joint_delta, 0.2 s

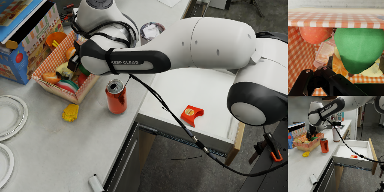R joints 9 54 -4 -60 4 137 -7, 868 97 263, 38 4 -93, -19 98 -3, 79. Camera 274 493 1041, 35 -44 -83, -79 -62 0

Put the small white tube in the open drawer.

R497485504480505503495500
